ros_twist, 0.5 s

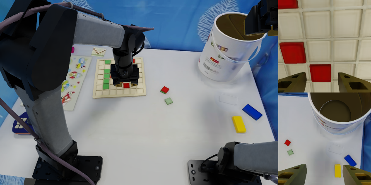R 274 -270 301, 45 1 -90, 0 -100 -1, 44. L 313 80 23, 7 1 -100, 8 -100 -1, 36. Camera -81 6 554, 55 3 -83, 4 -100 -1

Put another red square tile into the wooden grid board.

right_twist: {linear: {x: 0.000, y: 0.000, z: 0.000}, angular: {x: 0.00, y: 0.00, z: 0.00}}
right_gripper: {position: 0.045}
left_twist: {linear: {x: 0.000, y: -0.003, z: -0.005}, angular: {x: -0.01, y: -0.03, z: -0.01}}
left_gripper: {position: 0.026}
